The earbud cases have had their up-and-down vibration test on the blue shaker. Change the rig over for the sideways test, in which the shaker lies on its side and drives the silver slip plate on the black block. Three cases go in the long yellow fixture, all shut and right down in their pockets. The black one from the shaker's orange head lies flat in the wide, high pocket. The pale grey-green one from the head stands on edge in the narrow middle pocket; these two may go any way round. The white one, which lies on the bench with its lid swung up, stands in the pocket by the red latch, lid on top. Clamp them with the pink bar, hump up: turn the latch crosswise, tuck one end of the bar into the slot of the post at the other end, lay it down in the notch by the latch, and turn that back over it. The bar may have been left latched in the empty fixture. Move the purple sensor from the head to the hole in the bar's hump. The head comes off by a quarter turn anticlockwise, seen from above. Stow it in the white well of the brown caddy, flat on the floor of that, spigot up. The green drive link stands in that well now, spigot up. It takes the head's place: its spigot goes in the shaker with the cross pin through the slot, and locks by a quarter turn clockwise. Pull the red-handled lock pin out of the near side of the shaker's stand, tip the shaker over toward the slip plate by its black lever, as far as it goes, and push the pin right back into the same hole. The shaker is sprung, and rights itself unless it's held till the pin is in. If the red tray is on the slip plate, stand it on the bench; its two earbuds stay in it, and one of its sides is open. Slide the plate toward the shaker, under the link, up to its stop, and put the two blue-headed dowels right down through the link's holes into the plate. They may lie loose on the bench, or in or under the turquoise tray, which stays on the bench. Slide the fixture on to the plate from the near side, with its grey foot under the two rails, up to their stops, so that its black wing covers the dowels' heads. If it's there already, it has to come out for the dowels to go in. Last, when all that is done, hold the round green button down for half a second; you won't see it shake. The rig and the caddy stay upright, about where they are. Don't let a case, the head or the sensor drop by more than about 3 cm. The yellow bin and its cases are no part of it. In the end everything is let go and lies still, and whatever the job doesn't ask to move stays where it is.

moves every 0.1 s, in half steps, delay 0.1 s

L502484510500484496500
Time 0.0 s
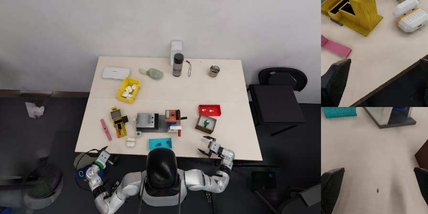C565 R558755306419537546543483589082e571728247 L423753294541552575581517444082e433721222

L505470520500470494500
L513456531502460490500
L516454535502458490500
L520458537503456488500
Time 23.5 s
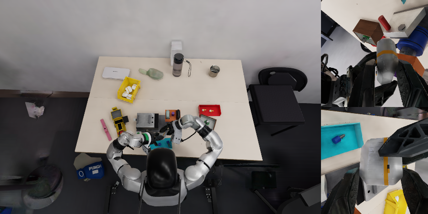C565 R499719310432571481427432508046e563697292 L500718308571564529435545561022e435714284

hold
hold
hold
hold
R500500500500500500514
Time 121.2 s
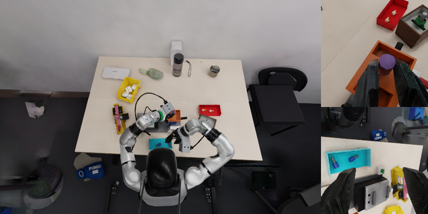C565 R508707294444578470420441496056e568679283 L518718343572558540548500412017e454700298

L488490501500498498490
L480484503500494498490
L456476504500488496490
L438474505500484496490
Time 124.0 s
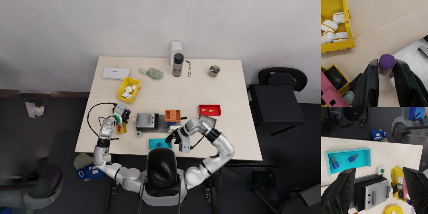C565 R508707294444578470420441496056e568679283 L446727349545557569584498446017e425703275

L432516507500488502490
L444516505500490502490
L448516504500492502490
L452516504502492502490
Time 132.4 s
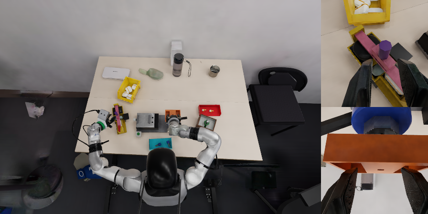C565 R516728343503571570400502501052e556681294 L423734345537557573590499456029e422703269

R500512510
R500512510
R500508506
R498506502
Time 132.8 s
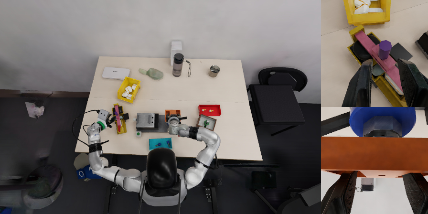C565 R516730345503571570400502502052e555682295 L423734345537557573590499456029e422703269

R498504500500498500466
R498504500500498500466
R500504498498500500479
R502504498498500500480
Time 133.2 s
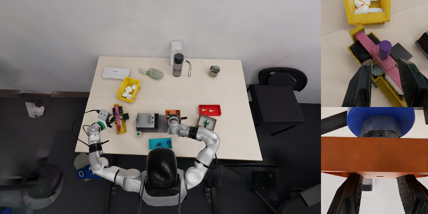C565 R515730345502571571400502501038e555682295 L423734345537557573590499456029e422703269

R502504498498500500480
R502504498498502500480
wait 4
R500502500500486500490
R498502500500470500490
R496502498500458500490
R494504498500454498490
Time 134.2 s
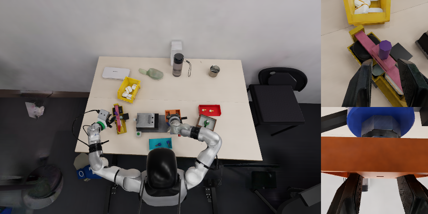C565 R515730345492571570401500488038e558682293 L423734345537557573590499456029e422703269

R494504498500454496490
R494504498500454496490
R496504496500454496490
R496504496500454498490
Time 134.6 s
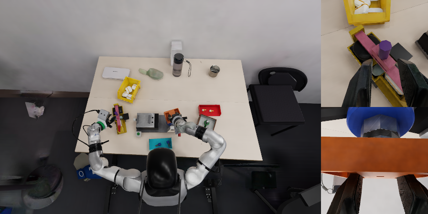C565 R514730345474571565407500462038e561681290 L423734345537557573590499456029e422703269

R496504496500454496490
R496504496500456496490
R496504496500456496490
R496504494500454498490
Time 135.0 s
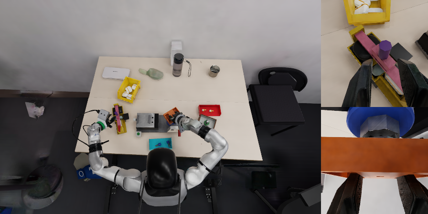C565 R513730345458571556420500440038e563680289 L423734345537557573590499456029e422703269

R498504494500454498490
R498504494500454498490
R498504494500456496490
R498504494500456496490
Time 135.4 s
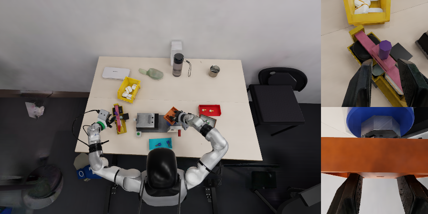C565 R512730344444570543439500421038e563681289 L423734345537557573590499456029e422703269

R498504494500456496490
R498504494500454498490
R500504494500454498490
R502504494500456496490
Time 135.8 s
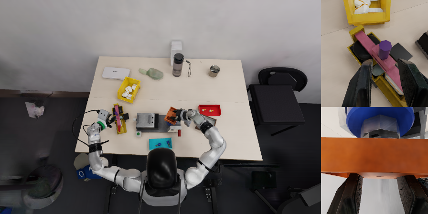C565 R512730343434570527462499408038e560683292 L423734345537557573590499456029e422703269

R500504494500456496490
R502504494500456496490
R502502494500456498490
R502504494502456498490
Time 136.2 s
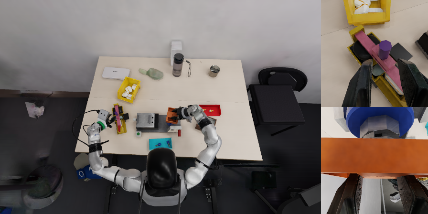C565 R512730342429570509487499401038e556686295 L423734345537557573590499456029e422703269

R502502496502470496490
R502502496500486496490
R500500498
R500494498
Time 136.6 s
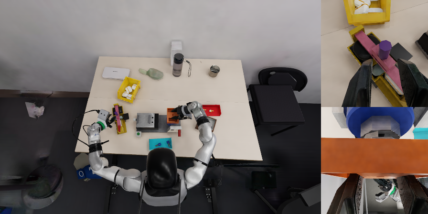C565 R511730342429570500499499400038e552689298 L423734345537557573590499456029e422703269

R500490498
R500488498e492478500
R500488498e492478500
R502488498
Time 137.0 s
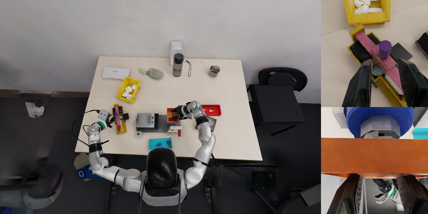C565 R511730342430572500499499400038e552688298 L423734345537557573590499456029e422703269

R502488498
R502490498
R502488498
R502488498
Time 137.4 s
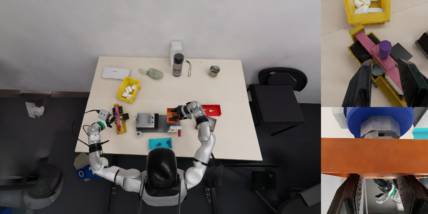C565 R511730342430571500499499400038e551687298 L423734345537557573590499456029e422703269

R502490498
R502494498
R502496498
hold
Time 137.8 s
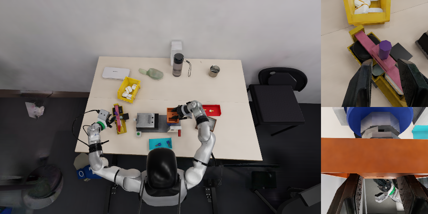C565 R511728342430571500500499400038e551686298 L423734345537557573590499456029e422703269

hold
hold
R500492500 L518476499502508496500
R500484500502500500490 L538452500504518492500
R500478500 L554436499504526490500
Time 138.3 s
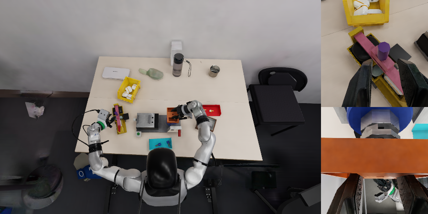C565 R512727342430571500500500400038e551685298 L425730345541555573588499452029e422702269

R500486500 L536458498502518492500
R498486502502500498490 L538468494500518494500
R498482502 L548464494500520492500
R498476502 L560452495502526490500
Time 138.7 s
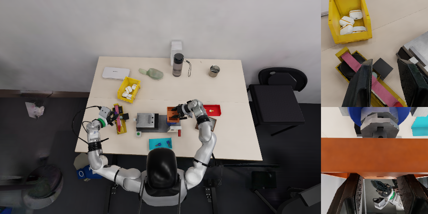C565 R512723341430571499501500400038e551684297 L433721345553550568581495441029e423700270

R498488504 L569464489504526490500
R496494508506502500490 L577478486504526490500
R496498508506502500490e494490500 L587478484507528488500
R494496506504502500490e492490500 L585480482511526488500
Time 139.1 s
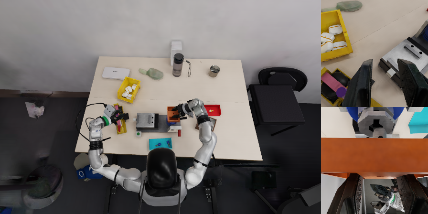C565 R513722341431572499500499400038e551682297 L445715343566545560570493429029e423699271

R492492504502502504490 L585492474511526486500
R490494502498502506490 L586496468513526487500
R490494504 L559486481510518490500
R492488500496504510490 L557484475510520490500
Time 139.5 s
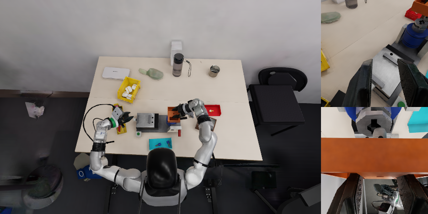C565 R512721340430571498500497400038e551681297 L458715338576539552559493420029e422702269

R490484496491506514490 L560486465510522490500
R488482491487506515490 L570488453513528489500
R486480489483506517490 L568484449515528487500e497524484
R487478487481508519490 L567484445515526487500e497526482
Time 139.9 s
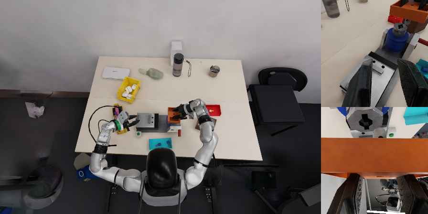C565 R512719338425566494497488401038e552681296 L468715331585532543547493412029e422704266

R487478487479508521490 L565484441515524487500
R488486493487506515490 L544482462512516491500
R486488493487506515490 L544486460512514491505
R488488491483508517490 L546494452513514489505
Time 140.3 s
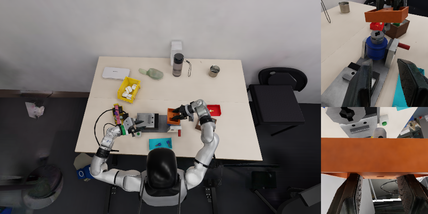C565 R512716336419558491495477403038e554681296 L477714323590525535537497407031e421707263

R487488487479508519490 L557498437513518487500
R486490493487504513490 L540490458513514489500
R486492493487504515490 L540490458513512489500
R486492491483506517490 L542500450513510489500
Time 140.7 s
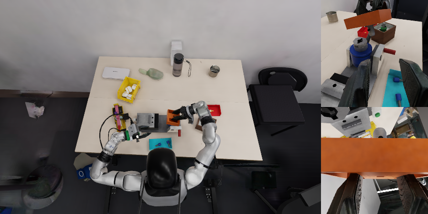C565 R511715333414550488494466406038e555682295 L484714314594518528529500404034e421710259

R487490487479508521490 L551506434513514489500
R488492493485506513490 L536498456512510493500
R484494491481508517490 L519494481508504494500
R483494487475510523490 L504498496
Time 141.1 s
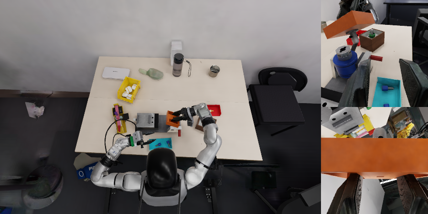C565 R510714331410540486493455411038e557683294 L491714306596512524523504403034e421713256

R481494481467512528490
R481494483467512530490
R481496483465512530490
R481496483465512530490
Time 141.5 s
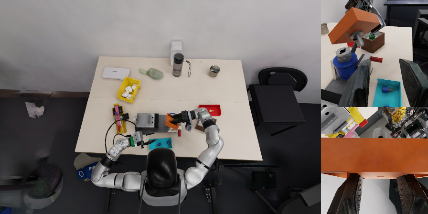C565 R509714327403522486496436423038e560685293 L491714306596511524524504403034e421713256

R481496483467512530490e522530491
R479496483467512530490e523532489
R479494483467510530490
R477490483467510530490
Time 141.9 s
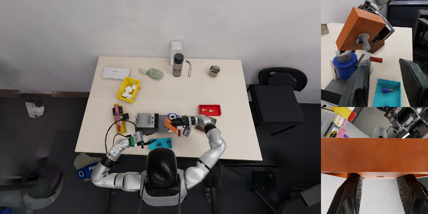C565 R507715324400503491503420440038e564690291 L491715306596511524524504403034e421713256

R481494483467512530490
R481496483465512530490
R481498483467512530490
R483498485467512530490
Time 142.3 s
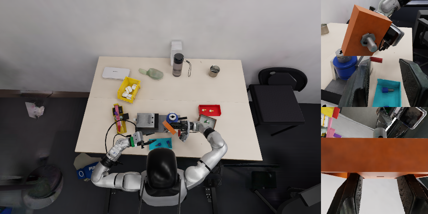C565 R505715320401485500514410458038e567694289 L491715306596511524524504403034e421713256

R485500485467514530490
R485500487465514530490
R485502487465514530490
R485504487465512528490
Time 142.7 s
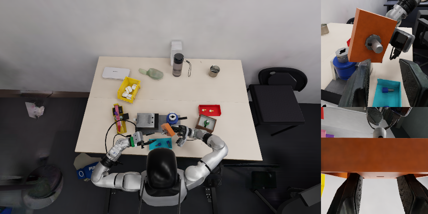C565 R504716317406469513527407476038e568698287 L491715306596511524524504403034e421713256

R485506485465512528490
R487506485465512530490e505542488
R489506485465512530490e505544488
R487506487467510530490
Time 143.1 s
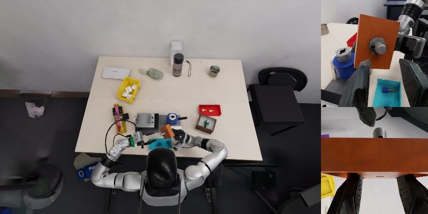C565 R503718315414459530541409493038e569704285 L491715306596511524524504403034e421713256

R484502489469508529490
R488506489469508529490
R492504490475508523490
R493506488475506523490
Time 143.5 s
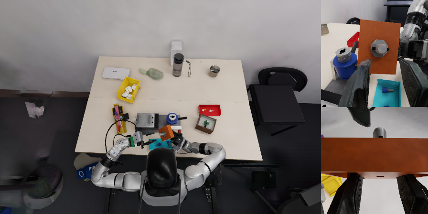C565 R502719314423452543555416505038e569709284 L491715306596511524524504403034e421713256

R491508488473508523490
R491508488475506521490e499536484
R490500492485502513490e501526484
R490494494496498506490
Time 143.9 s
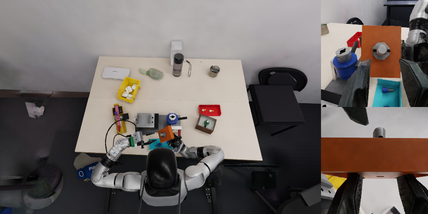C565 R503721313431451554563423511038e568713283 L491715306596511524524504403034e421713256

R488492491500494504490
R488498489498494504490
R488498489496494502490
R490498492
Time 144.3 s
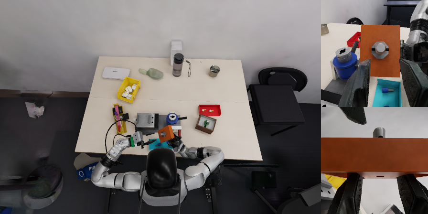C565 R502721313431451553564424512038e569715282 L491715306596511524524504403034e421713256

R494498494
hold
hold
hold
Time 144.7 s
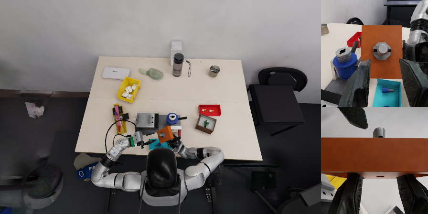C565 R501720313431451553564424513038e569715282 L491715306596511524524504403034e421713256

hold
L514500505
L524500509498500502500
L528506509
L522512505494498504500
